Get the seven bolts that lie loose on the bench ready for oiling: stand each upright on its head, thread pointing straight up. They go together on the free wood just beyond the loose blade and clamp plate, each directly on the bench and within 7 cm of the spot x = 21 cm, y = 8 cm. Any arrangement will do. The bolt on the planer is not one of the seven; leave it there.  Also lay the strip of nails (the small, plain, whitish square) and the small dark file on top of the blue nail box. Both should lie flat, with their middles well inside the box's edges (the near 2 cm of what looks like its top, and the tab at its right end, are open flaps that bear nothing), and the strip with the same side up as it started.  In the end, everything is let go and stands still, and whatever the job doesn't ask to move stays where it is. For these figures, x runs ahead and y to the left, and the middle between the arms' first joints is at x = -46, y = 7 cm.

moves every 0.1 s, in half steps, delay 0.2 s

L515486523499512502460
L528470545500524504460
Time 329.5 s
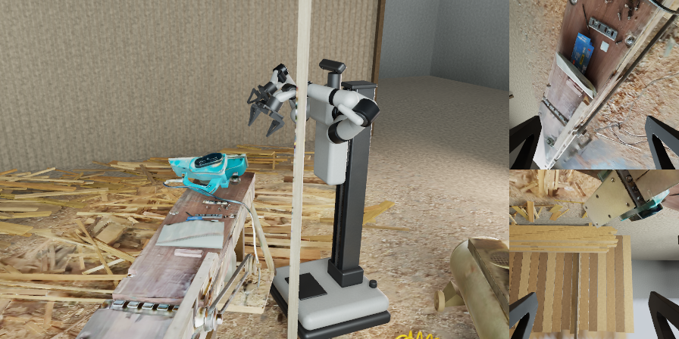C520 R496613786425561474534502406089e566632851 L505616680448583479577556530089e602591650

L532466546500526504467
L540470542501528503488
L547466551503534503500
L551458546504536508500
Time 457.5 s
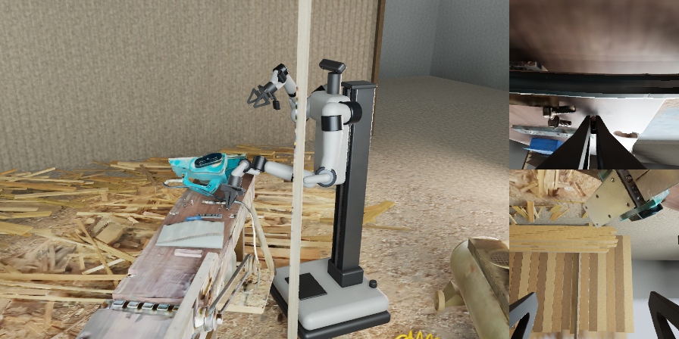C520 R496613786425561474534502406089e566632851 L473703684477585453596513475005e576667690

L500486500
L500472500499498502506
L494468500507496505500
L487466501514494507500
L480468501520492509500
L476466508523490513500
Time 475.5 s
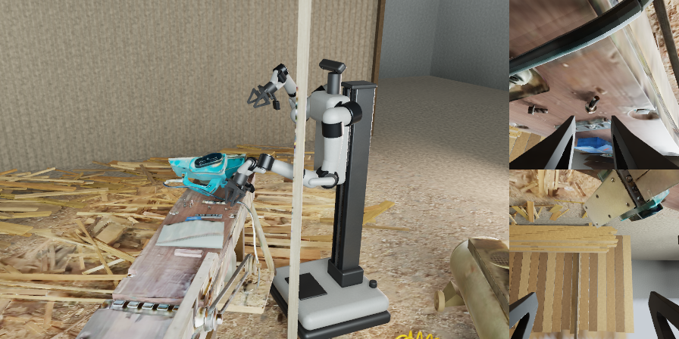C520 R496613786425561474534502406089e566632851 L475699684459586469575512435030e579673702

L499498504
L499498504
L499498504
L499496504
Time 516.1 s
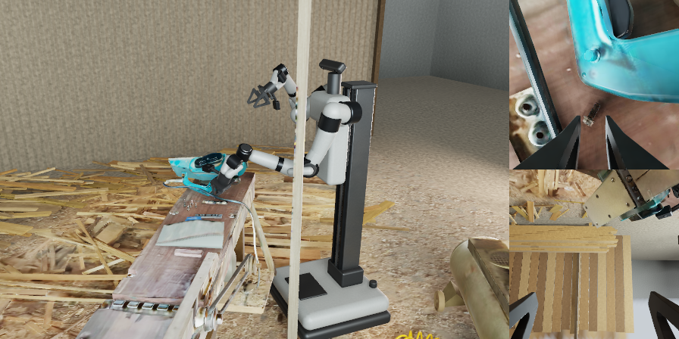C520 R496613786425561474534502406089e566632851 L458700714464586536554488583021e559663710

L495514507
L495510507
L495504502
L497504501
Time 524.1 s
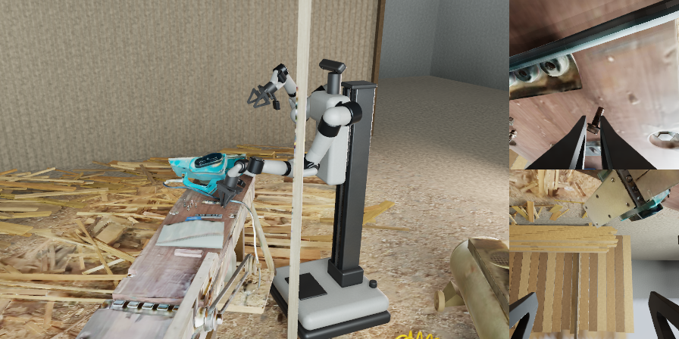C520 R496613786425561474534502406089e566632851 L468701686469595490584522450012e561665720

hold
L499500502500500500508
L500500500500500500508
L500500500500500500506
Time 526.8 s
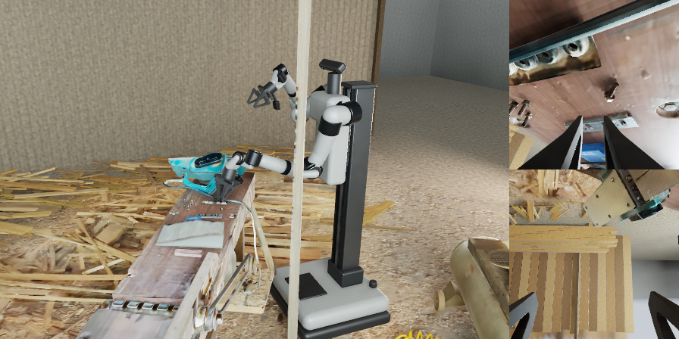C520 R496613786425561474534502406089e566632851 L466694687469591473584513447018e565667710

L519532494475502499500e537502435
L517526489484502498500e525498456
L507516492492502499500e511498481
L501508498
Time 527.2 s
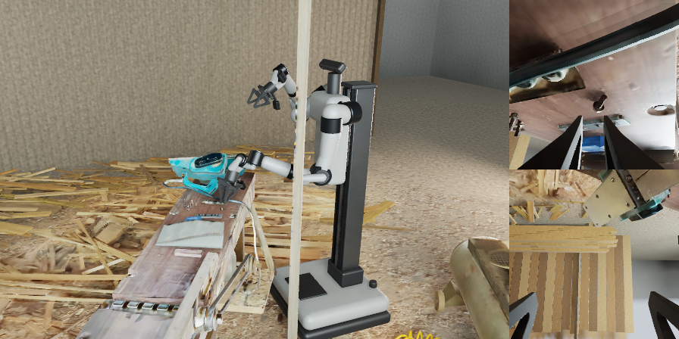C520 R496613786425561474534502406089e566632851 L469699687470586459583503444018e572668698

L497504501
L499506502
L499504502
L499506502
L499506502
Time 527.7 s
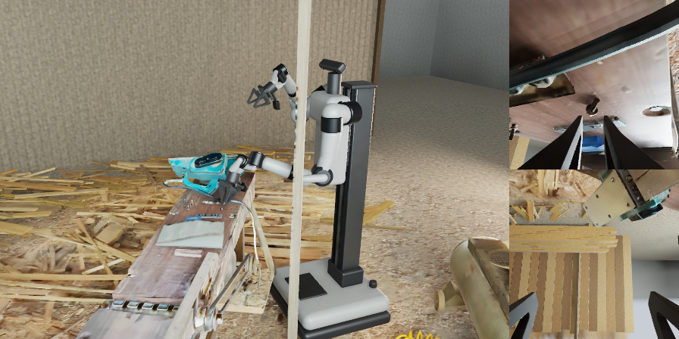C520 R496613786425561474534502406089e566632851 L469699686469585458583503444018e572668697

hold
hold
hold
hold
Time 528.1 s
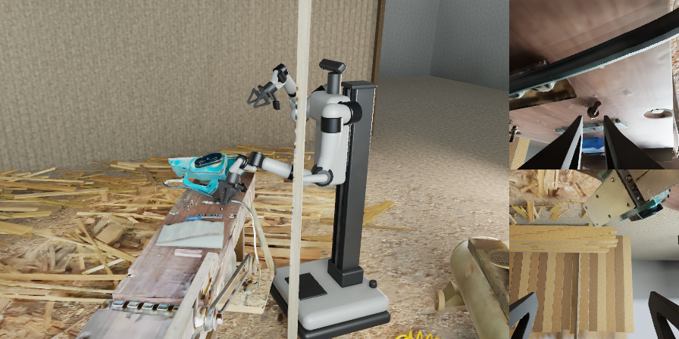C520 R496613786425561474534502406089e566632851 L469700687469585458583502444018e573668696

L503504499500508500500
L505508498500516500500
L506512496499512497500
L501512498
L498510499
L500508500
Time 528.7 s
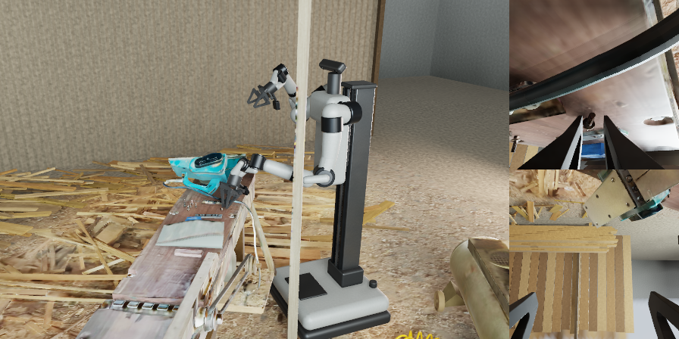C520 R496613786425561474534502406089e566632851 L469702686467585459579501438018e574668695

hold
hold
hold
hold
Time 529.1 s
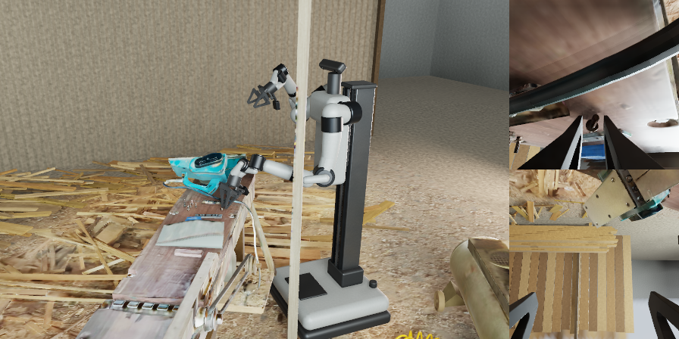C520 R496613786425561474534502406089e566632851 L469703687467585460578502438016e574668694

hold
L496500494500500500492
L493500489500500500492
L494500487500500500495
L496500492
L499504497
hold
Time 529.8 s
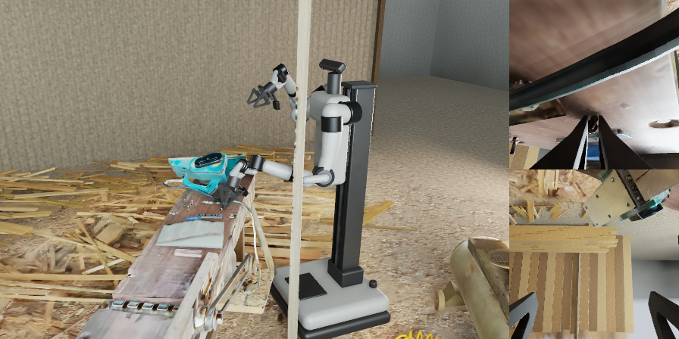C520 R496613786425561474534502406089e566632851 L468703685467585460579502438009e573667694

hold
hold
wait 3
L501502498500498500495
L501502498500500500495
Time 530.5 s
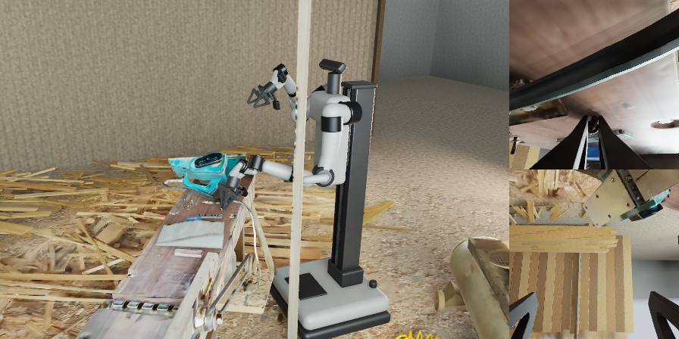C520 R496613786425561474534502406089e566632851 L468703685466585460578502438009e573667694

hold
hold
L501486503
L501472503502500501506
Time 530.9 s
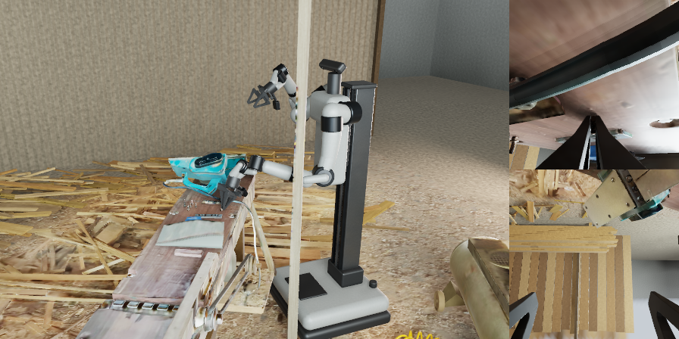C520 R496613786425561474534502406089e566632851 L468703684466585460578502438004e573667694

L499466502508496501500
L495462502513492505500
L492466504519490505500
L492468510525490507500
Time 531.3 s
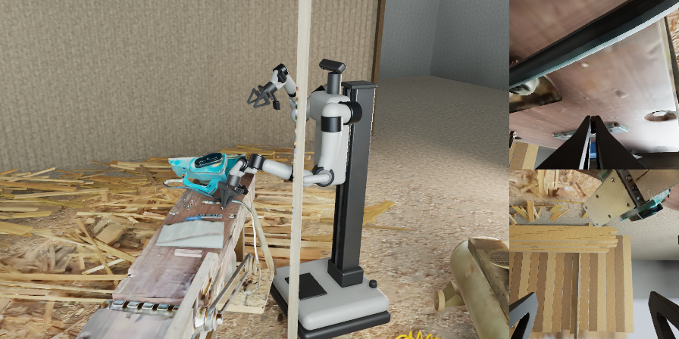C520 R496613786425561474534502406089e566632851 L468699684467587464581506441004e572667695

L493472508530486507500
L492476510531484507500e486504531
L488476508533482508500
L488478510536482507500
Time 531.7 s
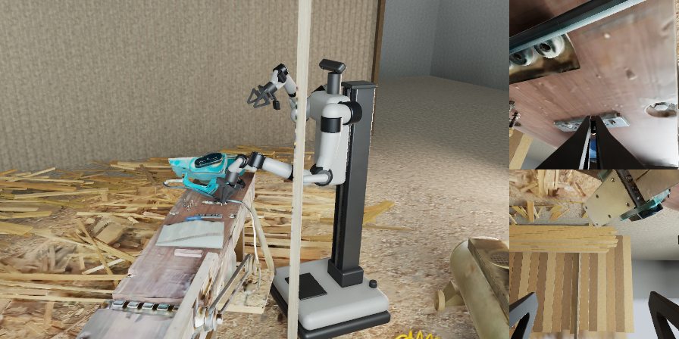C520 R496613786425561474534502406089e566632851 L467695684466592479585520452004e570668698

L486478508536482507500
L485480507536480507500
L485486507537480505500
L486490510537480505500
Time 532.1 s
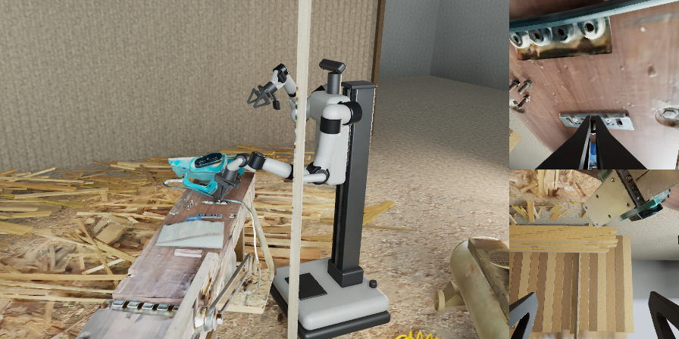C520 R496613786425561474534502406089e566632851 L464691684463593495588534468004e568668702

L483488506537480505500e488494504
L480486508537480505500e487492500
L478488501533480504500
L477486500535480504500
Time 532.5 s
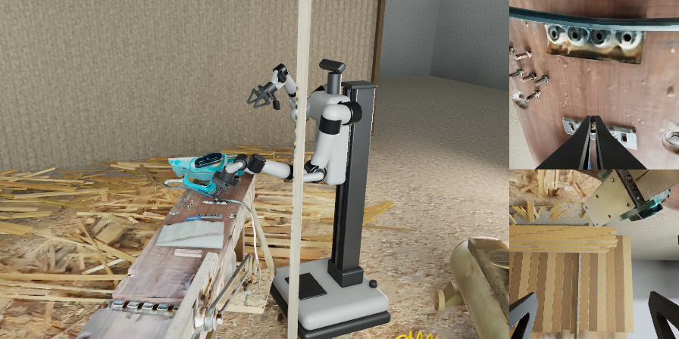C520 R496613786425561474534502406089e566632851 L462691685460591513591541490004e565667705

L469484508536480507500
L468482505535478509500
L468484505534478506500e485490499
L466486505534478506500e485488494
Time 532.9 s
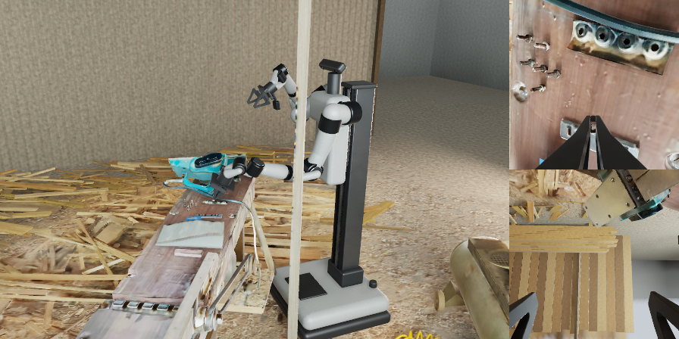C520 R496613786425561474534502406089e566632851 L457690685454584529589543518004e561665707

L468490501532480505500
L468492499535478504500
L465490502535478504500
L462488505534478506500
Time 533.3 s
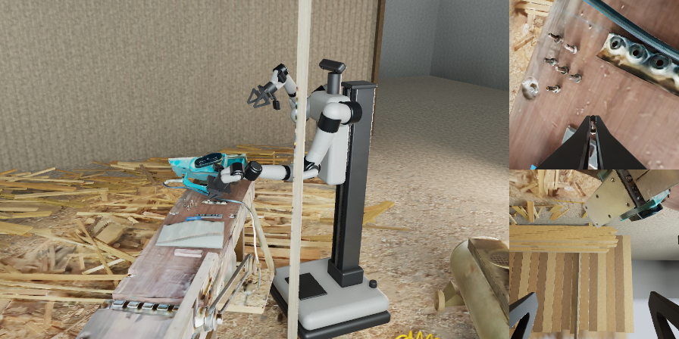C520 R496613786425561474534502406089e566632851 L452691684448577538584538538004e558662708

L464490504533476504500
L466494505533476504500e482484502
L464496506533478504500e484484496
L468502501531478503500
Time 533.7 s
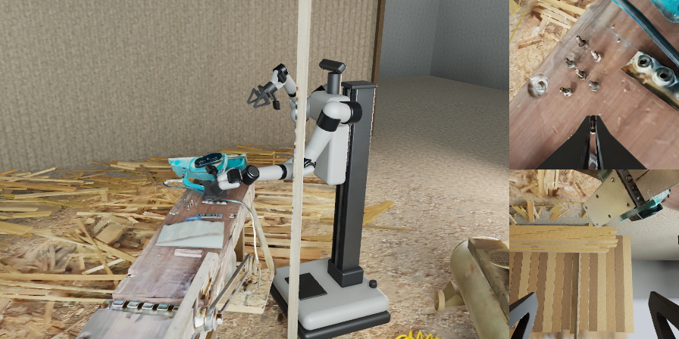C520 R496613786425561474534502406089e566632851 L446691684440566546575528559004e554659710

L472506496532478501500
L471504504531480503500
L473504505526482503500
L477506504523484502500
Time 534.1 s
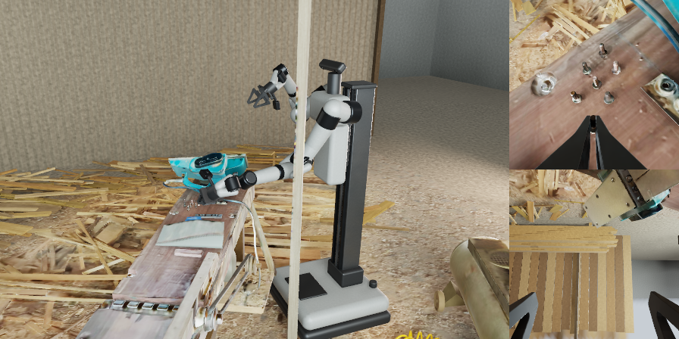C520 R496613786425561474534502406089e566632851 L441695683433556549565513575004e551656709

L483502505515490501500
L488500504508494501500
L487500501508494503500e500498487
L489504502508494501500e501500485
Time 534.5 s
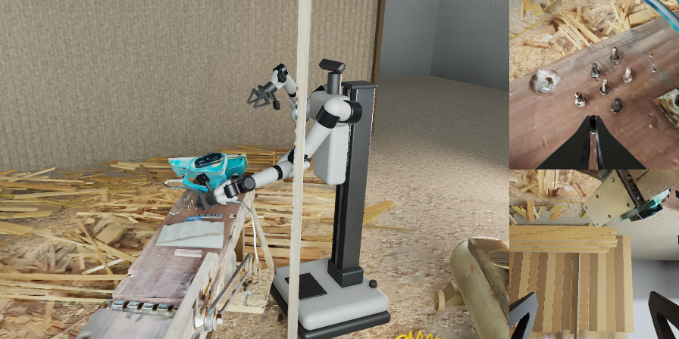C520 R496613786425561474534502406089e566632851 L438698683428550549558505581004e549654708

L496508499504496500500
L496504499
L493502502
L494502500
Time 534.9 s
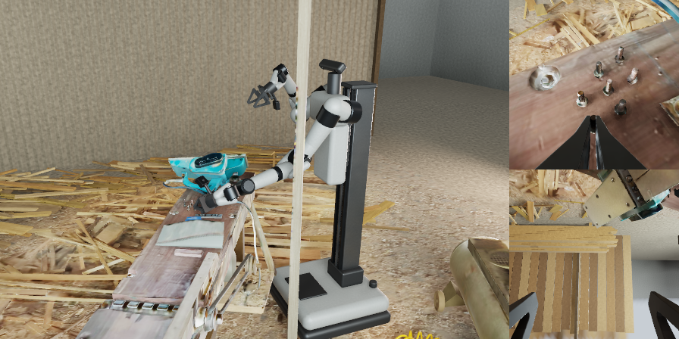C520 R496613786425561474534502406089e566632851 L438700683427549549556501583004e549654707

hold
L499498497
hold
hold
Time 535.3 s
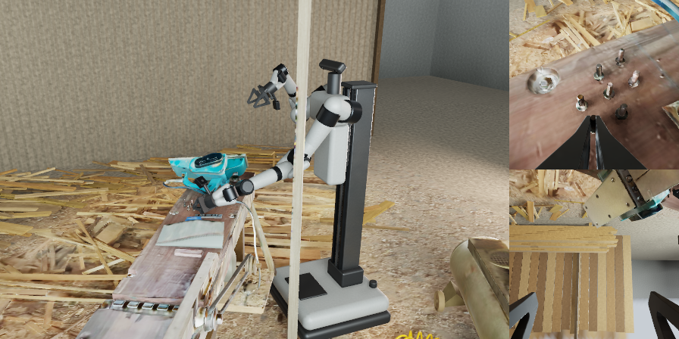C520 R496613786425561474534502406089e566632851 L437700684427548549557502582004e549653706

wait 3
L501498498502498501517
L501498498502498501517
L500500500502500501512
L497496501
L496494499
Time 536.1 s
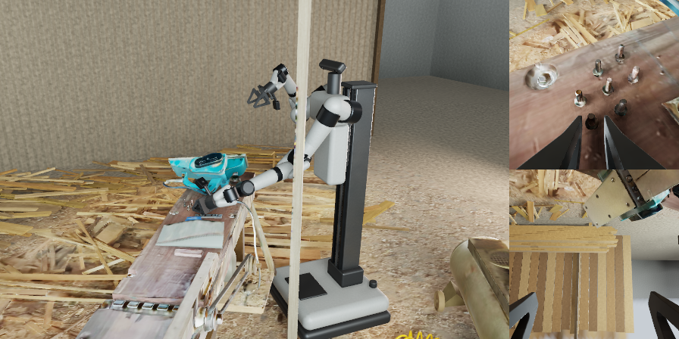C520 R496613786425561474534502406089e566632851 L438701684427548549556501583020e549653706

L498496499
hold
L506486496
L514474492499500497500
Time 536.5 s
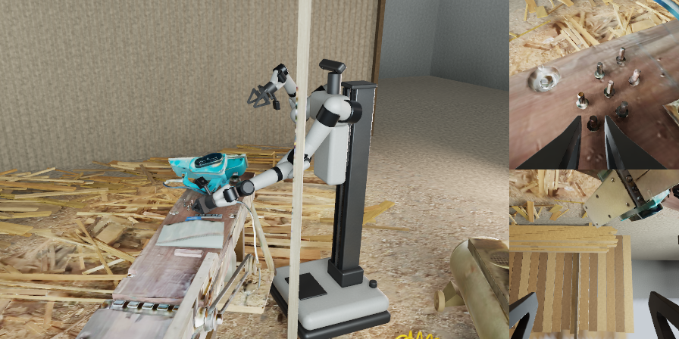C520 R496613786425561474534502406089e566632851 L437700683426547548556502583020e550654707

L524472498501496492500
L527478512503496486500
L537484520504492482500
L544486514503488480500e531532537
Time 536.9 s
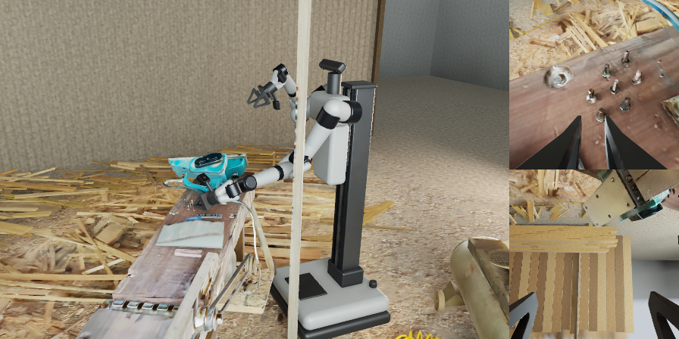C520 R496613786425561474534502406089e566632851 L442694681427552545552499585020e552657712

L551490519504484478500e538536529
L560496518503484475500
L570504513501482473500
L570502519503480474500
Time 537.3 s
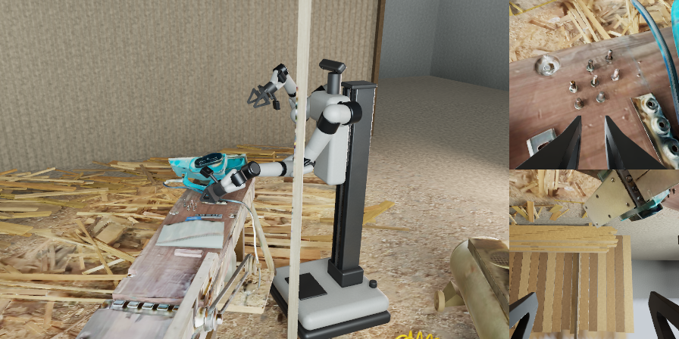C520 R496613786425561474534502406089e566632851 L452690683431562537541492591020e558663719

L564498523502480477500e543528505
L558498521501484481500e541528492
L545506510497490484500
L538508507500490487500
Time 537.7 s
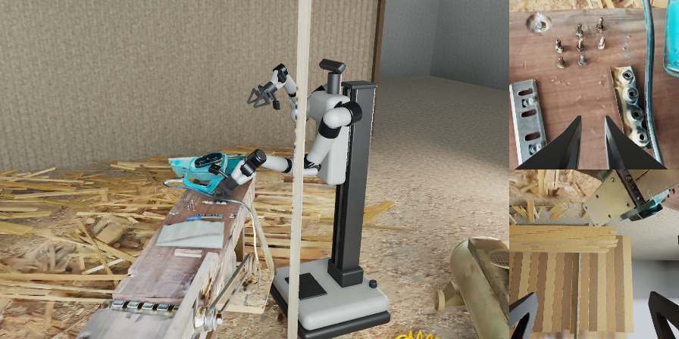C520 R496613786425561474534502406089e566632851 L462689687435571529529487595020e563667722

L531502514502492490500
L527500512501494492500
L524504509498494493500e521512484
L518504509500496496500e518510479
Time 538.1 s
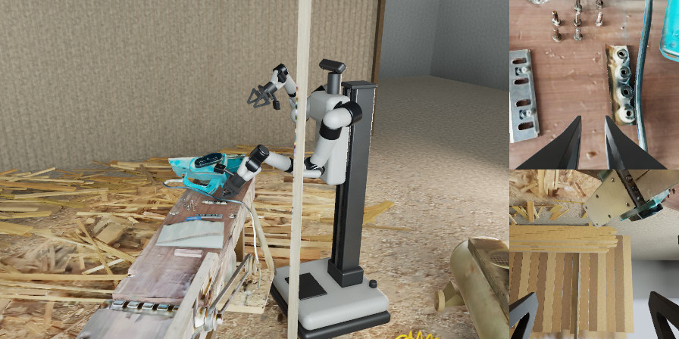C520 R496613786425561474534502406089e566632851 L468689688439575524521486597020e568669721

L515502506500498496500
L513498505499496497500
L512494509499496497500
L515498506500494496500
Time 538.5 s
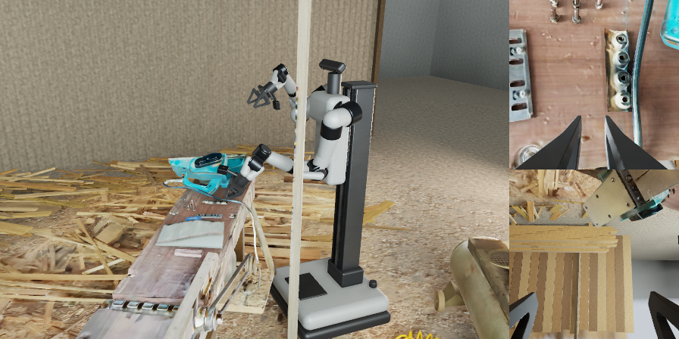C520 R496613786425561474534502406089e566632851 L471690689441577522518486597020e571671719

L516504508500496494500e513506483
L510502508e510504484
L503498503
L498494506
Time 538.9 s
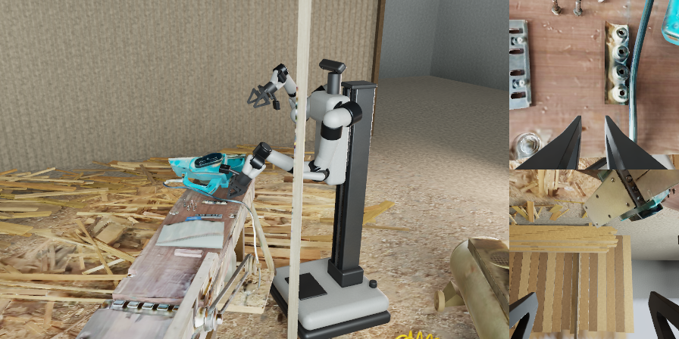C520 R496613786425561474534502406089e566632851 L474691689443580518514487598020e572671718

L500496506
L500498506
L500498506
L500498506
L500498504
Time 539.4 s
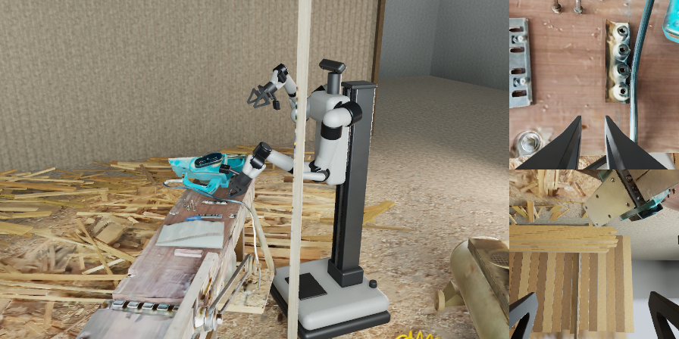C520 R496613786425561474534502406089e566632851 L474691689443580519514487598020e572671717

hold
hold
hold
hold
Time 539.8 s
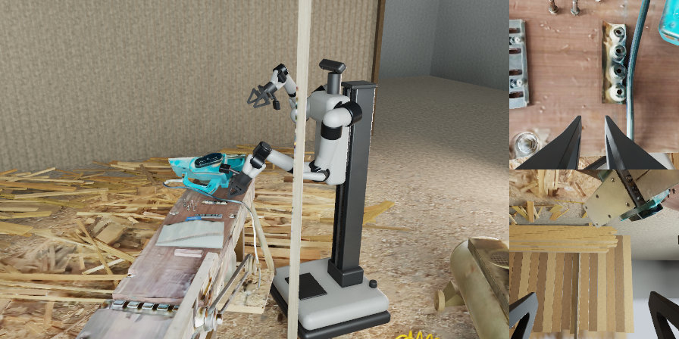C520 R496613786425561474534502406089e566632851 L474690690442579520515486598020e572671717

hold
hold
hold
hold
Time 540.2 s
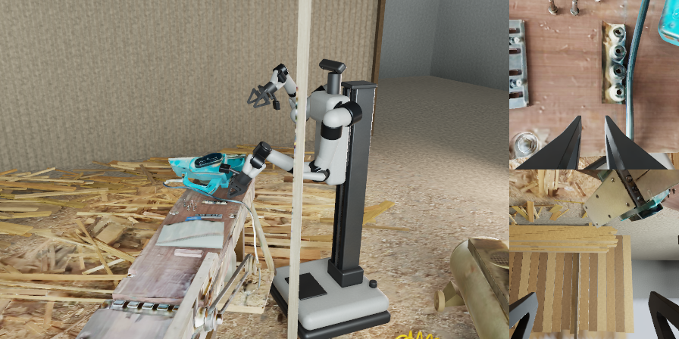C520 R496613786425561474534502406089e566632851 L474690690442579520515486598020e572671717

hold
hold
hold
hold
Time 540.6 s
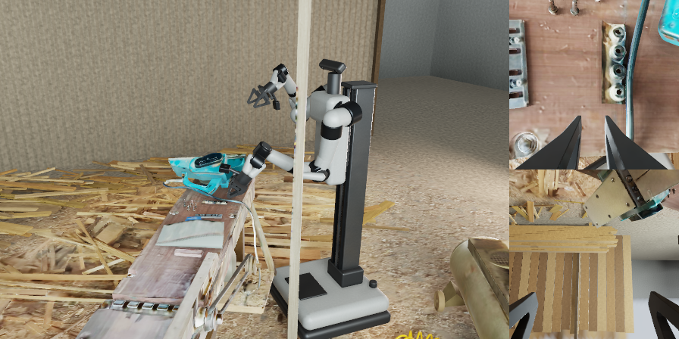C520 R496613786425561474534502406089e566632851 L474690690442579520515486598020e572671717

hold
hold
hold
hold
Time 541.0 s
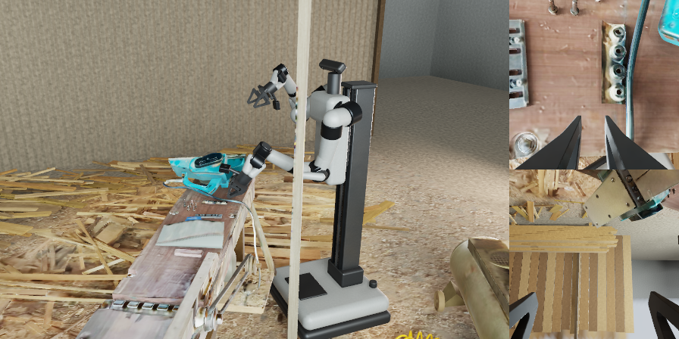C520 R496613786425561474534502406089e566632851 L474690690442579520515486598020e572671717

done
